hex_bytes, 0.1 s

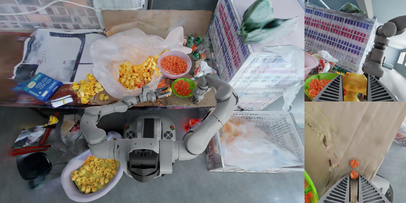R 368 1255 649, -3 100 -2, 43 -1 -90, 16. L 123 1111 680, 96 -4 28, 25 -33 -91, 51. Camera 1268, 0 89 46, 100 0 0

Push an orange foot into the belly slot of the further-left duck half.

800800800800800800DBC800800800800800800A7F
